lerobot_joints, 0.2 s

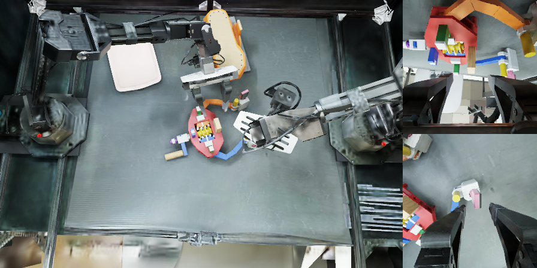R joints 15 4 15 -11 81 136, -52 -140 120, 23 -13 -96, -46 -89 1, 30. L joints 23 30 -9 -46 79 -72, 26 -15 108, -69 -18 -70, 29 -96 -4, 49. Camera -284 22 937, 28 0 -96, 2 -100 1
{"right_j1.pos": 14.6, "right_j2.pos": 4.2, "right_j3.pos": 15.1, "right_j4.pos": -10.8, "right_j5.pos": 80.5, "right_j6.pos": 135.7, "right_grip.pos": 43, "left_j1.pos": 23.0, "left_j2.pos": 29.7, "left_j3.pos": -8.5, "left_j4.pos": -46.2, "left_j5.pos": 78.5, "left_j6.pos": -72.0, "left_grip.pos": 71}

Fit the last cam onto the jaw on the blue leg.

{"right_j1.pos": 14.6, "right_j2.pos": 4.2, "right_j3.pos": 15.1, "right_j4.pos": -10.8, "right_j5.pos": 80.5, "right_j6.pos": 135.7, "right_grip.pos": 43, "left_j1.pos": 22.0, "left_j2.pos": 30.2, "left_j3.pos": -7.6, "left_j4.pos": -46.5, "left_j5.pos": 77.0, "left_j6.pos": -71.5, "left_grip.pos": 72}
